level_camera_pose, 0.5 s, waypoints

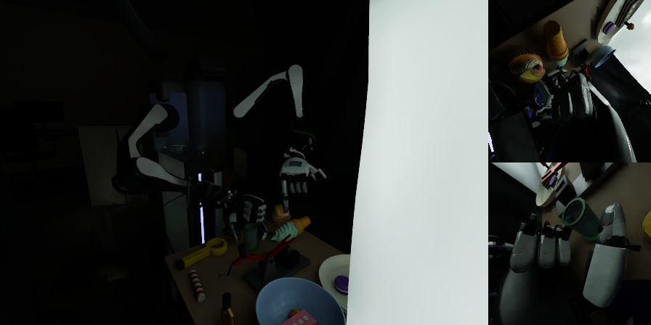R 21 371 590, 7 71 -70, -100 0 -9, 52, tips 48 110 64, 49 33 70, 27 74 -2, 39 71 -18, 48 69 -36. L 148 322 723, -52 85 -6, -17 -17 -97, 77, tips 29 -132 64, 35 -24 75, 25 -74 9, 40 -72 -4, 57 -69 -15. Camera 411, 0 25 97, 100 0 0
R505593398507571430400500491052t500500500i500500500m500500500r500500500l500500500 L537580431448585494483483403077t500500500i500500500m500500500r500500500l500500500

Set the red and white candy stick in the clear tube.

R500577397509576436401499485041t500499500i500501500 L536581431448585494483483403083t500501500
